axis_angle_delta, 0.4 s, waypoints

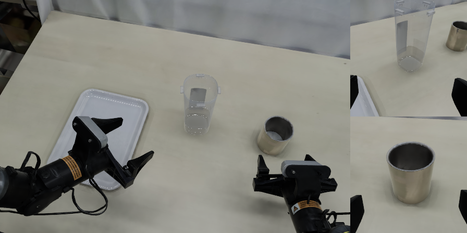R 345 -203 82, 87 25 -43, 27 -96 0, 100. L 277 125 141, 79 -50 -36, -53 -85 0, 100. Camera 14 -44 743, 49 14 -86, 27 -96 0

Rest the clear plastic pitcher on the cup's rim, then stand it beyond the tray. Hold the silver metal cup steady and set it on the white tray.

right position: 5.2 1.5 -2.6; rotation: 0.20 -0.63 -0.75 0.4
left position: 9.9 -7.3 -2.3; rotation: 0.58 0.57 -0.58 0.9
